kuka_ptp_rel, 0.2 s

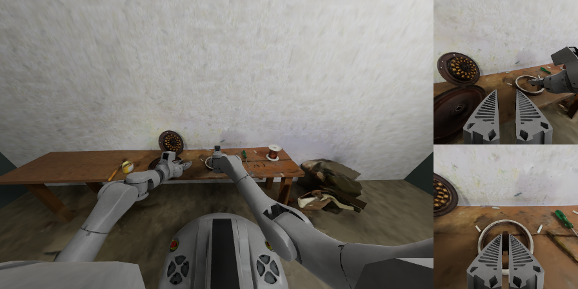R joints -45 8 -27 -80 27 -47 -38, 579 28 43, 80 6 -60, 6 -100 -2, 15. L joints 82 28 -4 -129 -30 48 -2, 464 212 125, 88 -26 -41, -29 -96 -1, 49. Base. Camera -126 22 594, 86 0 -50, 0 -100 -1

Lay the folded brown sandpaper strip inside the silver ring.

R: PTP_REL {A1 0.12, A2 0.02, A3 -0.85, A4 4.23, A5 -0.82, A6 4.09, A7 1.51}
R: GRIP(11.2)
L: GRIP(49.6)
